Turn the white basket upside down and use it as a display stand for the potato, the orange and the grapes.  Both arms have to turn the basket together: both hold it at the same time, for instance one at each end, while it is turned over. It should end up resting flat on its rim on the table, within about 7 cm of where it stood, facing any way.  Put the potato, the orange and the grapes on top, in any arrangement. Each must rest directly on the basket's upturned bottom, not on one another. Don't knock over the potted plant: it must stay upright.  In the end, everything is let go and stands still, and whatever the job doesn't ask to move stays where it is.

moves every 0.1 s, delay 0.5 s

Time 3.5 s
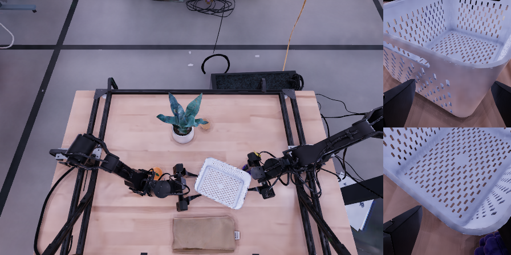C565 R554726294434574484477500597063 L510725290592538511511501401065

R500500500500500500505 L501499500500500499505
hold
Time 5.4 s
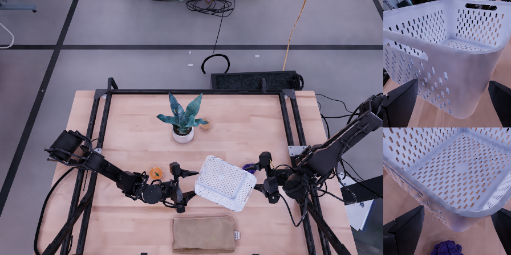C565 R553705295418555517477442578059 L509704290595519525509560421062

R494484499524487509500 L496488502528509499500
R494487498525486508500 L496490501528509499500
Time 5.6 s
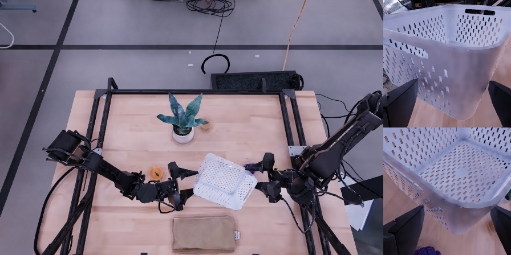C565 R552700295413544520478427565059 L508700291596512524507575434062

R493489498525485507500 L496493501528510500500
R493491497524484506500 L496496501529510501505
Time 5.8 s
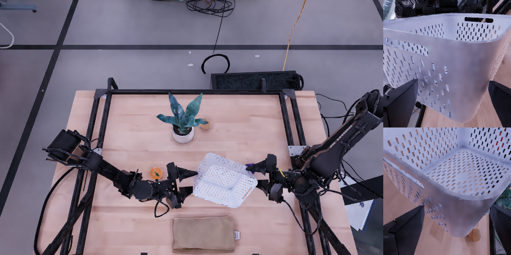C565 R551697295408533520480415549059 L508696290598505520506586450062

R494494497524484504500 L496498502528510502500
R494497497525484502500 L496499503528509503500
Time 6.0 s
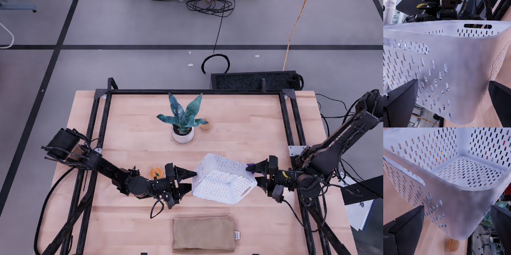C565 R550694296405524517482407531059 L507693290599500513504594467062

R494499497525485501500 L496502503528508504500
R494502497526485500500 L496504501528509505500
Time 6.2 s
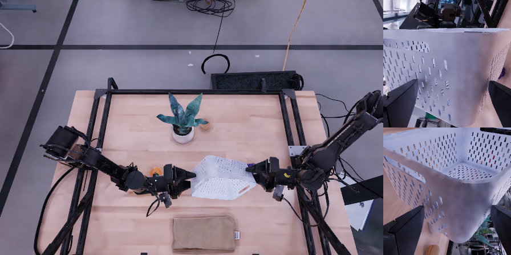C565 R549692296402518511483402512059 L506691290600498505502599486062

R495505497526486498500 L496507502528508506500
R494506497526486497500 L496509502528508507500
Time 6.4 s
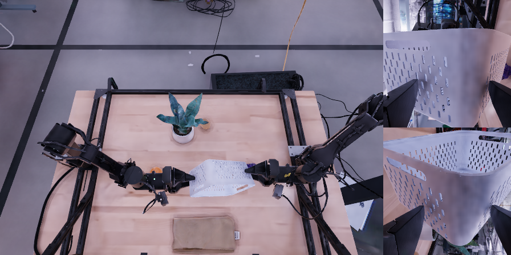C565 R547691295401515503485401494059 L505691289600499496501600505061

R495509498526488496500 L496512502528507508500
R495512499527489495505 L496514501528506508500
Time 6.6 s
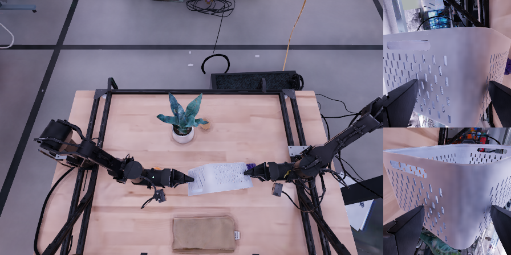C565 R546691295401516495486404475059 L504691289599503488499597524061

R496515498527490494500 L497517502528505509500
R496517498527491494500 L497518502527504509500
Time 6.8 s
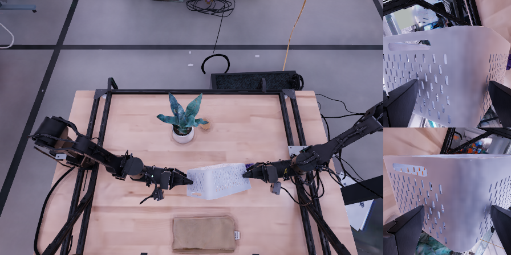C565 R545693294403519487488410458059 L503692289598510483498591542061

R496519497527493493500 L498520501527504509500
R496520498528494493500 L498522501528503509500
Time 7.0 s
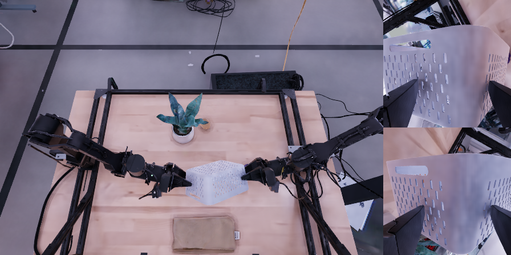C565 R544695294405525483489420441059 L502695289596519479497581559061

R497522499528496494505 L498524502529501509500
R497524499528497494500 L499525502529500509500
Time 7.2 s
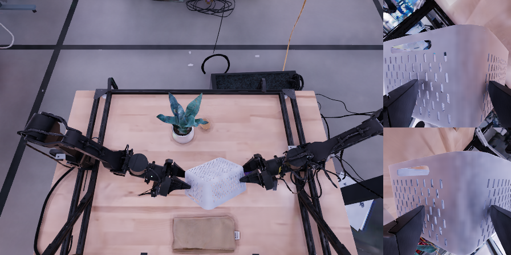C565 R543698294407533482490433426058 L501698289594528479496567574061

R498527498528498495500 L499527501528500508500
R498527498527499495500 L500528502528500508500
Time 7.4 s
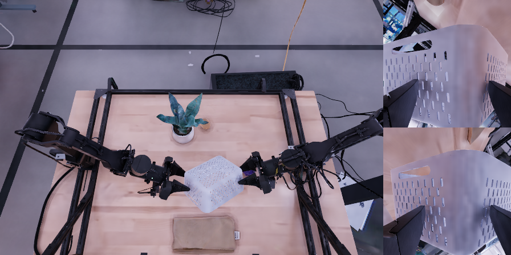C565 R543702294410541484492448415057 L500702289591538482495553585060

R499522499516500498500 L501523502517499504505
R499517499505499500500 L501518501505499501500
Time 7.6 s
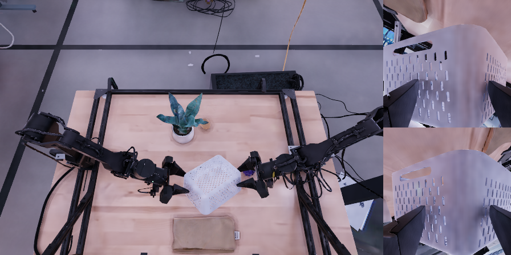C565 R542707294413549490493467406057 L499707289588546488495534594060

R499513499 L500513501
R499509499499500500505 L500509502
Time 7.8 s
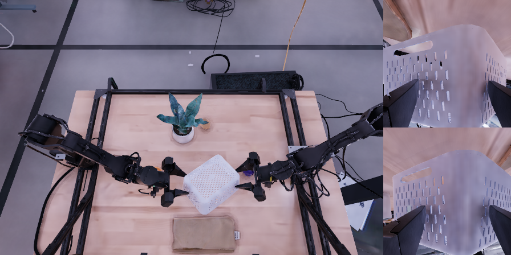C565 R542712294416554498493486401056 L499712289585553497494514599060

R499505499 L501506502
R499504498 L501504501
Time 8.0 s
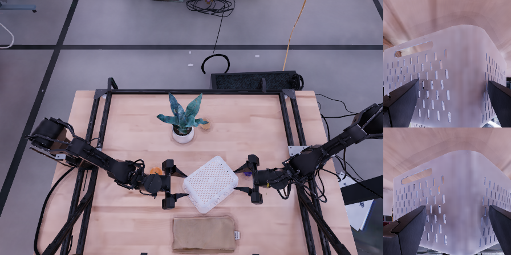C565 R542717294417555507493502400056 L499718290583556505495498600059

R500502499 L501502501
hold
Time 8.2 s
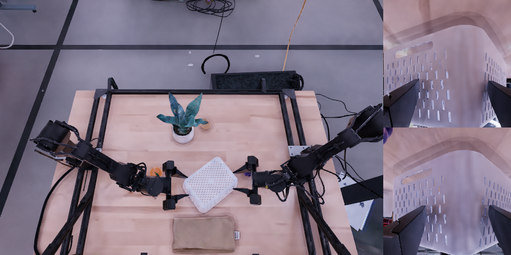C565 R542720294417555506494501400056 L499721290583556505495500600059

L501500502
R499499498
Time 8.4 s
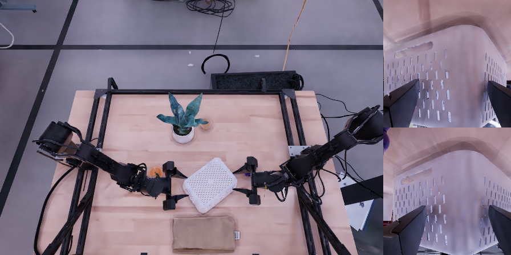C565 R542721294417555506493501400055 L499722290583556505495500600059

R499499498 L500500502
R499499499
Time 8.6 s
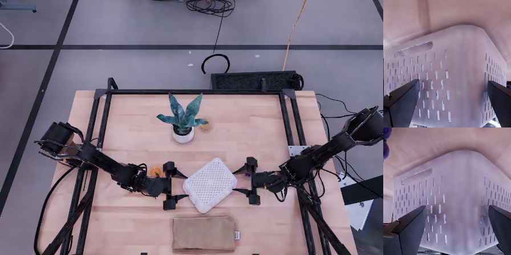C565 R542722294417555506493501400055 L499722290583556505495500600059

R498499499 L500500502
R499499499
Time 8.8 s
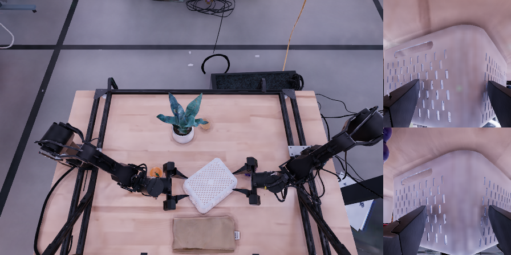C565 R542722294417555506493501400055 L499722290583556505495500600059

R499499499 L501500502
hold
L500500502
R499498499 L500500502
L501500502
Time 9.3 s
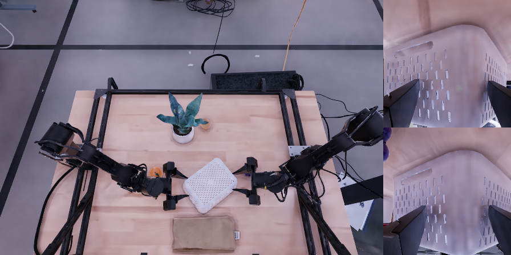C565 R542722294417555506493501400055 L499722290583556505495500600059

R499499499500499500525 L501500502500499500521
R499499498500499500525 L500500502500499500521
R499500499500500500517 L500500502501499500514
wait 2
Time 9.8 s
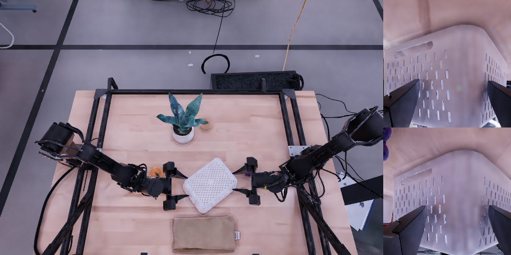C565 R542722294417555506493501400055 L499722290583556505495500600059

hold
hold
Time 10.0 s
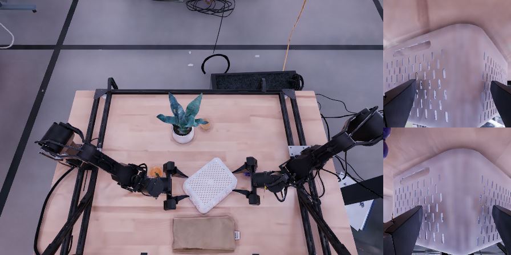C565 R541722293416555505494500400077 L499722290583555506494500600077

R513491500 L485491500
R525481500499500500500 L471481500500500501500
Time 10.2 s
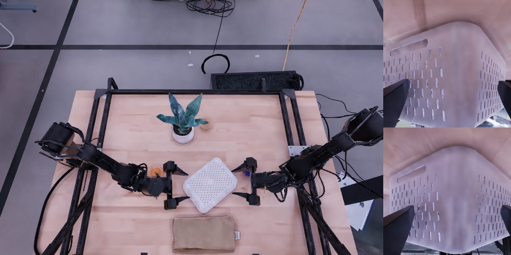C565 R542722293417555505494500400079 L499722291583555506493499600079

R523485501491504497500 L458480506498498509500
R513491502482509495500 L452485511497497516500
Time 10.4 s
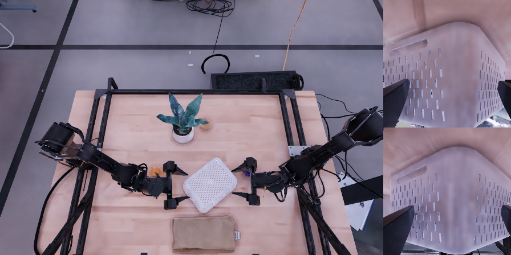C565 R542722293417555505494500400079 L499722291583555506493499600079

R509493503474514493500 L446493518497496520500
R510493504470516491500 L444498523498496520500
R510494505469518489500 L447502524498495519500
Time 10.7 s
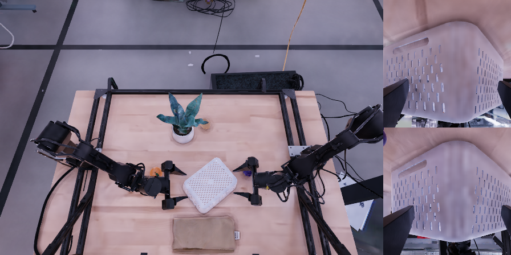C565 R546718293417555505494500400079 L494718290583555506494499600079

R511496507469518489500 L450505524498495518500
R510497509470520488500 L469511517498497512500
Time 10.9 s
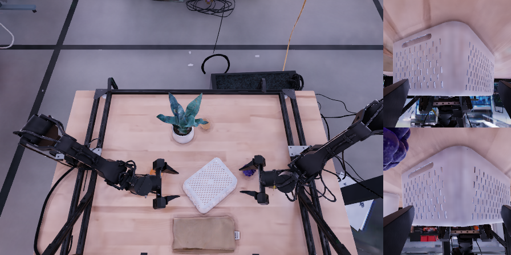C565 R549716294418558504488489401079 L484715293576564507490500600079

R509497510471521488500 L486516510499499506500
R508498510472522487500 L497510504
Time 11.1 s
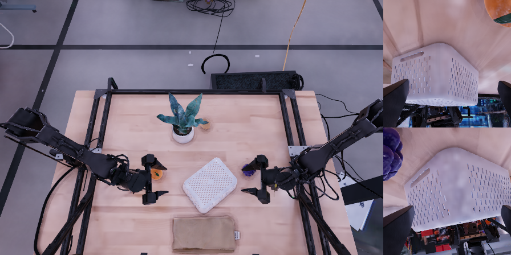C565 R551715295422563501475471408079 L473714297567574508488500599079

R508499511473522487500 L499503502
R507499511474523486500
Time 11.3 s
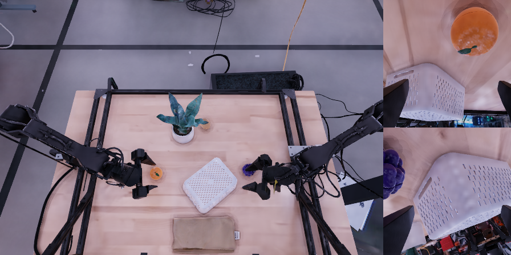C565 R553714296427568497461454420079 L463714302557582510484500599079

R508500511475524485500
R508501511476525484500
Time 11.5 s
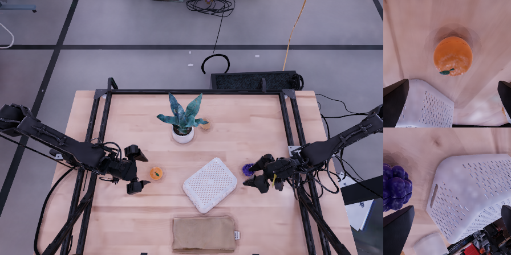C565 R555714298431572494450446433079 L460716304552585509483500598079

R508501511477525484500
R508501511479526483500
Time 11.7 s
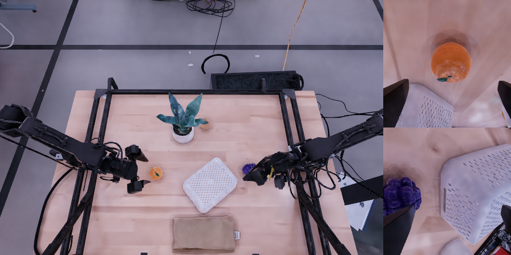C565 R557714300438577490432440458079 L459718305552585509483500598079

R509500511480527482500
R509501511481527482500
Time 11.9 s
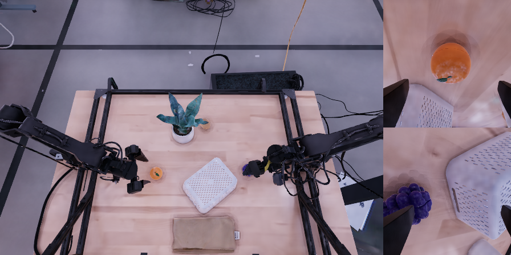C565 R559714303443581486421442482079 L459718305552585509483500599079

R508502511481527482500
R507504510484525483500
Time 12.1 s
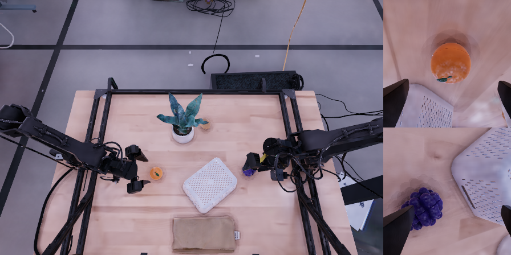C565 R560714304448584483415447499079 L459718305552585509483500599079

R506505508487523484500
R502511504492516489500
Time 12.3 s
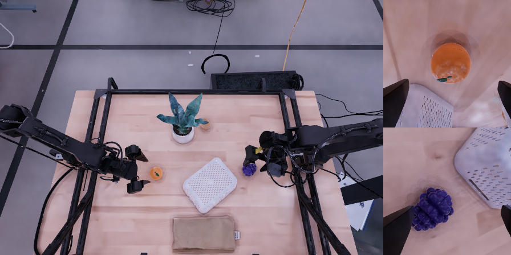C565 R562714307455587480412459523079 L459718305552585509483500599079

R499515501495510494500
R499510499498504498500
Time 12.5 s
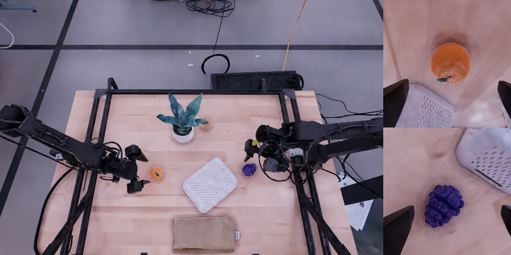C565 R564715309463590475415479549079 L459718305552585509483500599079

R500503500
hold
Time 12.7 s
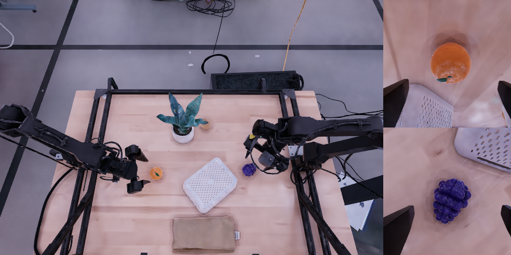C565 R566716311469591473423493564079 L459718305552585509483500599079

hold
hold
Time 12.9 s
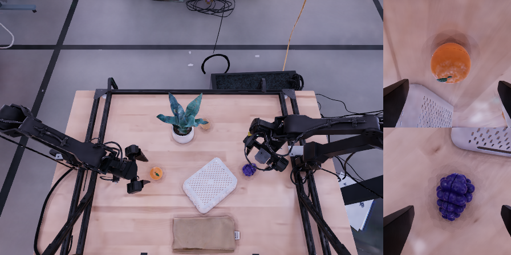C565 R566718311472592472428499570079 L459718305552585509483500599079

hold
R496513496 L509512500
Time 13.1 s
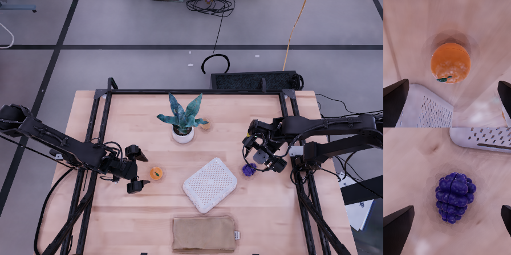C565 R566719311472592472429500570079 L459718305552585509483500599079

R493526492 L518524502
R492530492 L518529502
R493527494 L515527502
R495519496 L510520501
R496513497 L506514502
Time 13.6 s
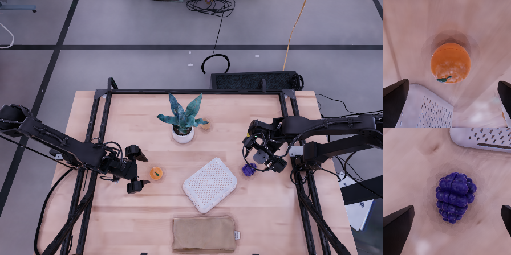C565 R565721311472592471429500570079 L460720305551585509483500598079

R499507499500500499492 L503507501500500500492
R499503499500500500492 L501503501500500500492
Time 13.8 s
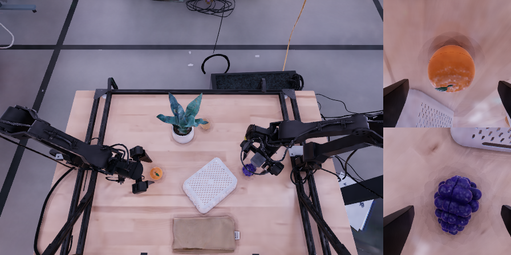C565 R564727309472592471429500570079 L464726305552585509483500599079

R499501500500500500484 L500501500500500500484
R499500500500500500484 L500501500500500500484
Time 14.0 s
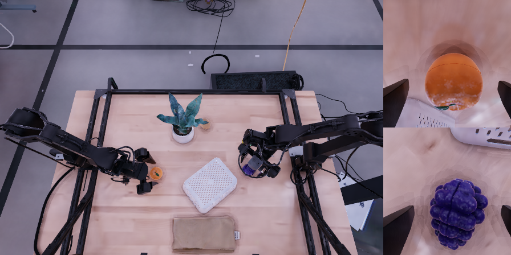C565 R562731308472592471429500570079 L467730306552585509483500598079

R500500500500500500484 L500501500500500500484
R500500500500500500484 L500500500500500500484
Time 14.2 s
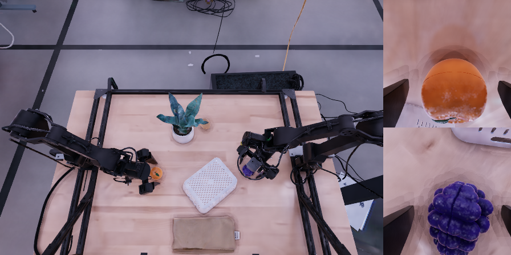C565 R562733307472592471429500570077 L467732306552585509483500599076

R500500500500500500484 L500500500500500501484
R500500500500500500484 L501500499500500500484
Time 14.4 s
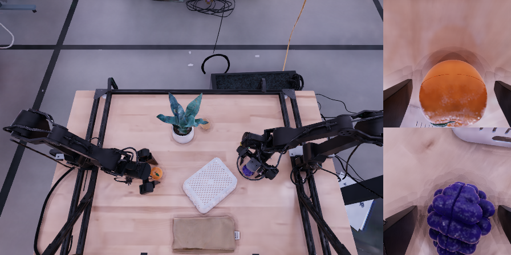C565 R562733307472592471429500570068 L467732306552585509483500599067

R500500500500500500484 L500500500500500500484
R500500500500500500492 L500500500500500500484
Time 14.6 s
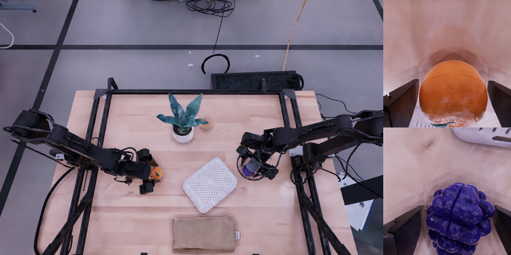C565 R562733307472592471429500570055 L467732306552585509483500599055

R500500500500500500492 L500500500500500500492
R500500500500500500492 L500500500500500500492
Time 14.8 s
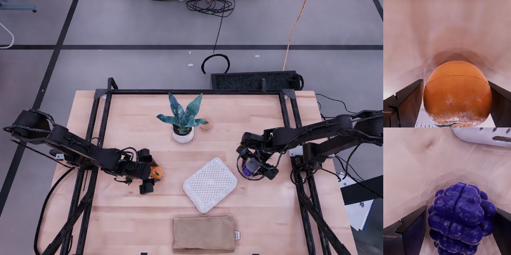C565 R562733307472592471429500570051 L467732306552585509483500599050

R501482502 L497485500500500500492
R503464504 L494470498
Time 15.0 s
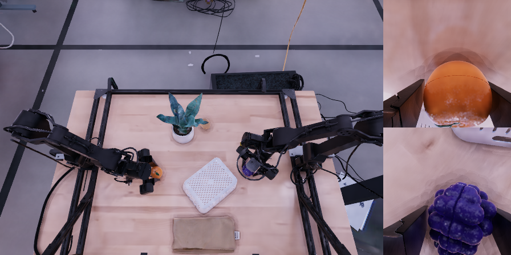C565 R562733307472592471429500570051 L467732306552585509483500599049

R496449504 L502457496
R486443503 L512452493
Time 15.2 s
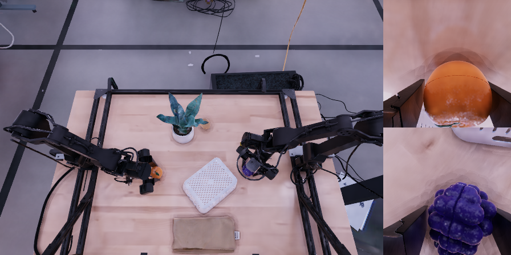C565 R562733307472592471429500570051 L467732306552585509483500599049

R471445500 L530457490
R462450497 L540467487
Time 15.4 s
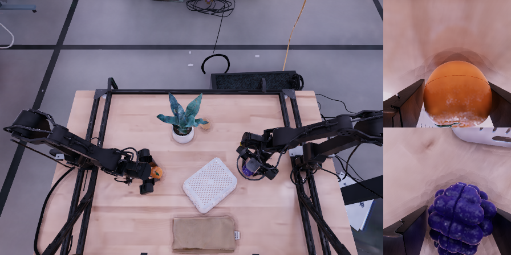C565 R562731308471591472429500571051 L467730305553585509483501599049

R452461495 L547474486
R447469495 L549476486
